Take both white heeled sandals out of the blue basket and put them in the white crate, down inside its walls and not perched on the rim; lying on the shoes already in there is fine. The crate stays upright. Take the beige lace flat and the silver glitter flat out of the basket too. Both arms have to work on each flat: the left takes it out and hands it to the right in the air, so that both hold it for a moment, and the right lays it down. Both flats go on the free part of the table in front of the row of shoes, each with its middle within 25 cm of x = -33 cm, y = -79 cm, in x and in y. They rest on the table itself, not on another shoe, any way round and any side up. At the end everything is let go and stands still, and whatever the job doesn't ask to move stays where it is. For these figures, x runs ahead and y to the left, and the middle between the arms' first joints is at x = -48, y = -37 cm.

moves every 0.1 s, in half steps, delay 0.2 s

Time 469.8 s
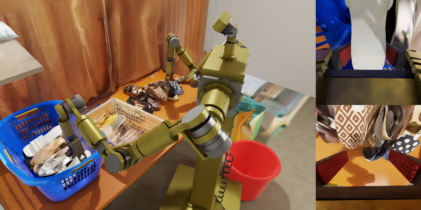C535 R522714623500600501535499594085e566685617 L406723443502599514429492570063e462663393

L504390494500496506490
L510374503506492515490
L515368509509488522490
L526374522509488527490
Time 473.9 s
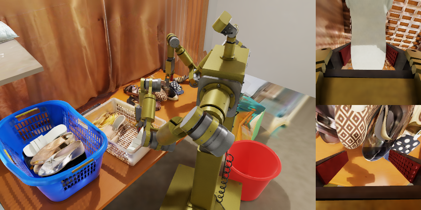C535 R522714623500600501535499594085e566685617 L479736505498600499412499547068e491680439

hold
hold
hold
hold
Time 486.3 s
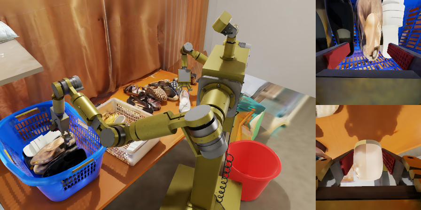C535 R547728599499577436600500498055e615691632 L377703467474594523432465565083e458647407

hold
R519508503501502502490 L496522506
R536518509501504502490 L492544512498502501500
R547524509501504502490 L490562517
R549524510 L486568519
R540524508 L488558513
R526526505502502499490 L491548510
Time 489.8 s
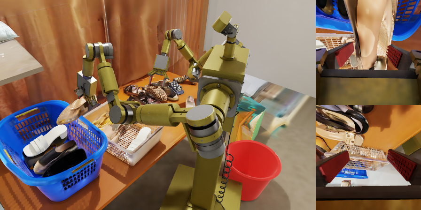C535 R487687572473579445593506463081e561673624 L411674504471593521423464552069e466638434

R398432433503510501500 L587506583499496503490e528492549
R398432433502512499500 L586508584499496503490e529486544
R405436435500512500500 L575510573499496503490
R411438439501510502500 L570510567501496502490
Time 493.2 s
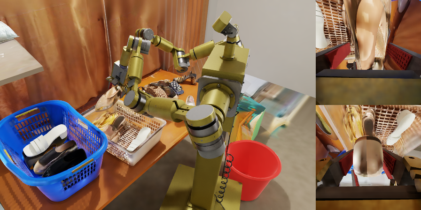C535 R444679540467579449586503450056e537648606 L437675528467592519420462547082e473635446

R569554576496492500490 L432482417503506503500
R595546570496488500490 L417488417504508505500
R608538564496486500490 L409492418504508505500
R613532560496486500490 L406496422506508504500
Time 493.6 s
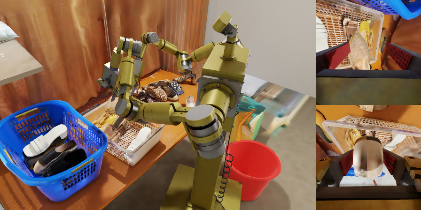C535 R458690554470578445590503455056e547659619 L424672511466591522423459550082e466638434

R614528558496486501490e582562549 L404502422506508504500
R617528554496486501490e586558541 L403504425505510507500
R617530550496486500490 L403512429505510507500
R617532550496486500490 L401520430507510506500e491526441
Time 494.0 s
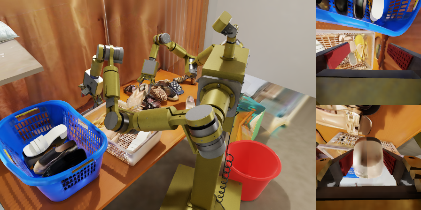C535 R483695566477576439594502466056e564671630 L404671496464589529430454554082e459642418

R616538548497486499490 L405540435507508508500e499540444
R616544548499486498490 L410558443509508507500
R611554546501486497490 L419576453507508506500
R608564543504488499490 L422584460507506508500
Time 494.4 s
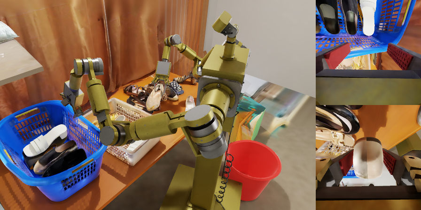C535 R508703576484575435597501477056e584679638 L383678483461584537438446557082e458648405

R591572534504490499490 L435586477505506507500
R577580530503490497490e575532487 L444584490503504503500
R545566516501494497490e546530481 L465560503
R519548505 L480540508
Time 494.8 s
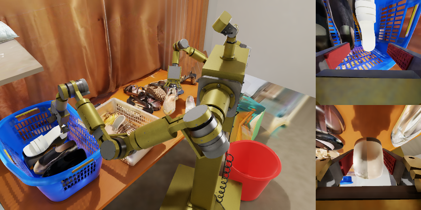C535 R529720584492577436599500486056e601684639 L367697478459581542443441557082e459655399

R507524501 L492520507e505508513
R504508500 L499506503e505510507
hold
hold
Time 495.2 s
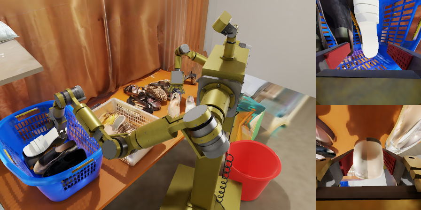C535 R531724585492577436599499487056e606687637 L365701479459581543443441557082e460655401

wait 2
R500516500 L494518513
R501534502500502500490 L487536527496498500500
R503544503 L481550533
R505548502498502501490 L477554535497500499500
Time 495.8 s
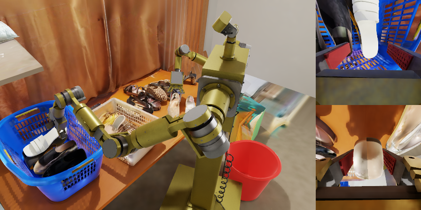C535 R530727585491577437599500486056e607688637 L364706482459582541442442558082e460654404

R504540499 L478550526
R504534499 L483538522
R502528499 L486532519
R502526499 L487530516
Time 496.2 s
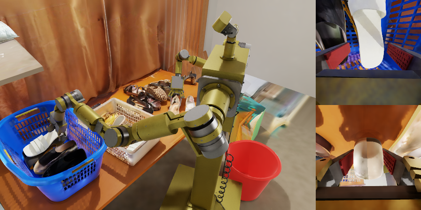C535 R531736586490576436599500485056e611691634 L359716487459582540442443558082e460649413

R500514500500502500519 L491516510499500498460
R500506500500502500519 L497504503499500498460e500480517
R501502497500500500518 L499498503500500500460e501500502
R502500499500500500509 L501500502500500500460e500508496
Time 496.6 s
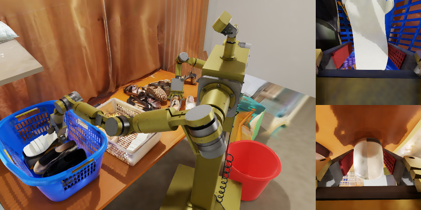C535 R531740585490576436599500485066e612692633 L357719490460583540442444558069e460644419

L500500500500500500460
L500500500500500500460e500508496
hold
R502488510 L505478496
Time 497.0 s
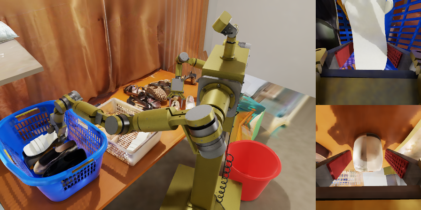C535 R531740585490576436599500485073e612691633 L357719490460583540442444559069e460644418

R503474523 L509456490
R505452539500500500510 L516424481
R508434551500500500510 L525396477499498498490
R505424543500500500509 L535382479496496495490
R502418532 L543374483493496494490
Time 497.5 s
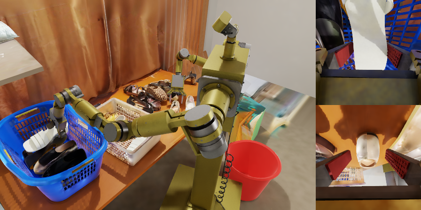C535 R532730591490575435599500485079e611687637 L362705487461583539441445559069e459645413

R499436520 L557378492493494492490
R500456511e486490508 L572388501490492491490
R500478504e491500499 L593418521488492492490
R498494501 L611444539488492492490
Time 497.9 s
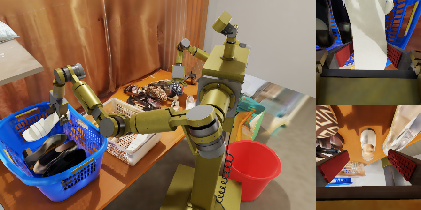C535 R533717597490576436599499485081e608682642 L374680483465588531434453558068e458638414

L621472548488494492490e522512565
L623484554489494494490e529520572
L627496559489492494490
L627500559487494494490
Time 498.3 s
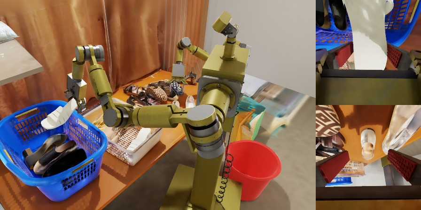C535 R533716597490576436599500485081e608682642 L403672494470593520426464557068e462636427

L626506557489494494490
L625510558489494494490
L624518556491494493490
L625524553491494493490e536496552
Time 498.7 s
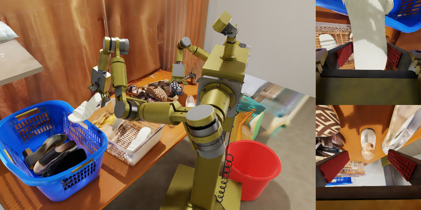C535 R533716597490576436599500485081e608682642 L426673504473596511422472555068e469638439

L620544551494494490490e528506536
L610560544496494489490
L591580532499494487490
L568590520501496491490
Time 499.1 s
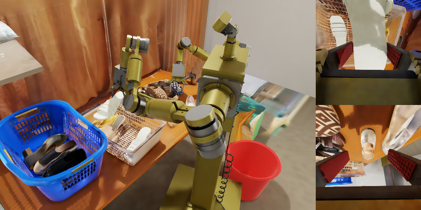C535 R533716597490576436599500485081e608682642 L451682514480598505416480551068e476640448

L541576511
L517558504
L504528500
L502508499
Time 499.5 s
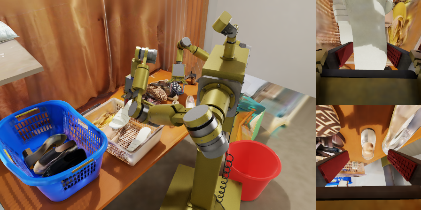C535 R533716597490576436599500485081e608682642 L461698518484599505415483550068e478648449

hold
hold
L499520498501500497490
L499538498
L498568494502498495490
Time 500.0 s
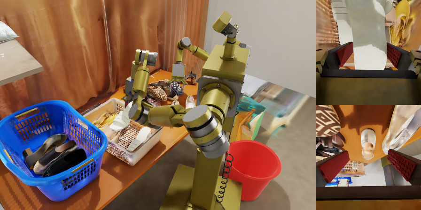C535 R533716597490576436599500485081e608682642 L461700518484599506415484550068e479652448

L499590496503498492490
L500600494
L500598496
L500578496
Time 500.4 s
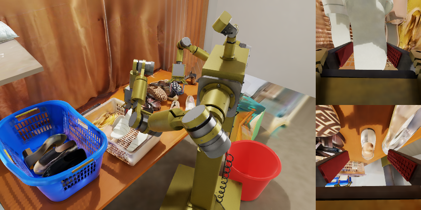C535 R533716597490576436599500485081e608682642 L461717518488599508414486548068e479660443

L500556496e521540494
L501542497e523534499
L506536500
L502530499
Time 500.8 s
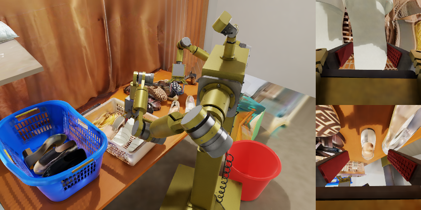C535 R533716597490576436599500485081e608682642 L460730517488599507414486549068e482668441

L500526500
L502516499500500500514
L502506499500500500513
L500502500500500500512
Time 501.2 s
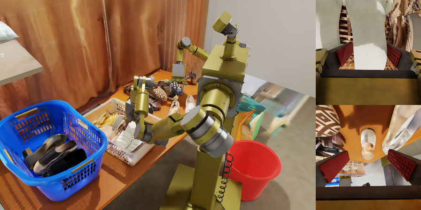C535 R533716597490576436599500485081e608682642 L461735517488599507414486549071e484671440

L500502500500500500506e510508503
Le510508503
hold
hold
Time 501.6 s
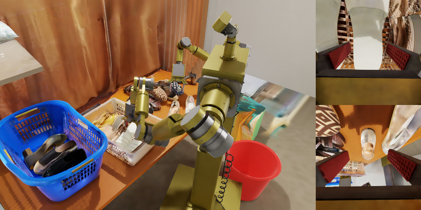C535 R533716597490576436599500485081e608682642 L460735517487599508414485549079e484672440

hold
hold
L501480497
L503462497
L506432498
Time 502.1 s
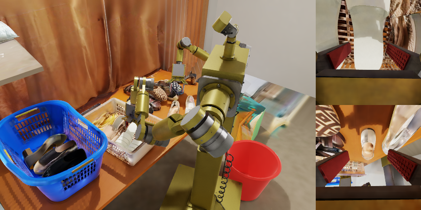C535 R533716597490576436599500485081e608682642 L461734517488599507414486549079e484671441

L509410496
L504390500
L501380502
L498388505
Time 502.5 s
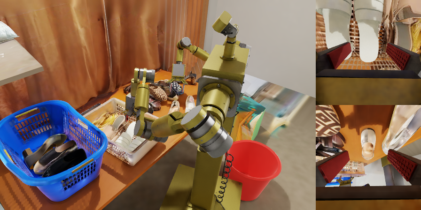C535 R533716597490576436599500485081e608682642 L462717515488599507414486549079e482664444

L498398505
L497426503
L494450502
L498476501
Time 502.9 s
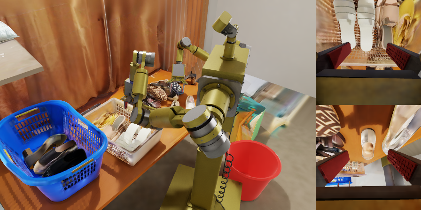C535 R533716597490576436599500485081e608682642 L462696516488599508414485549079e480653448

L498492501
hold
hold
hold
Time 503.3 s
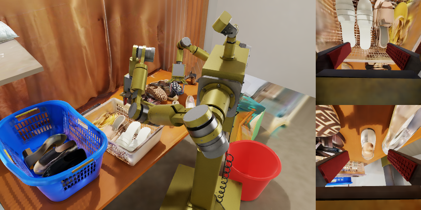C535 R533716597490576436599500485081e608682642 L462693516487599508414485549079e478649449

hold
hold
hold
hold
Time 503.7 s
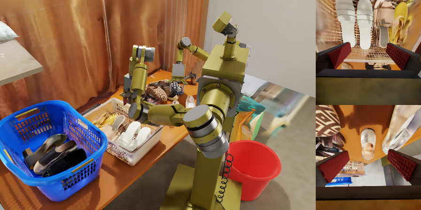C535 R533716597490576436599500485081e608682642 L462693516488599508414485549079e478649449

hold
hold
hold
hold
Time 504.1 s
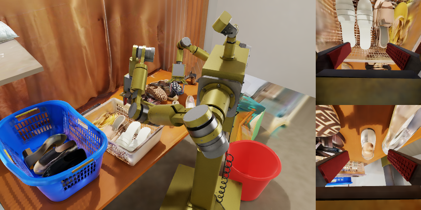C535 R533716597490576436599500485081e608682642 L462693516488599508414485549079e478649449

hold
hold
hold
hold
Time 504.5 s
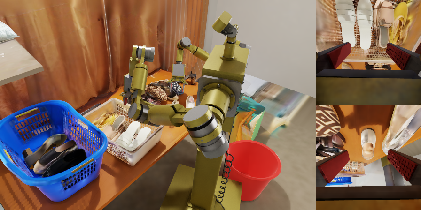C535 R533716597490576436599500485081e608682642 L462693516488599508414485549079e478649449

done
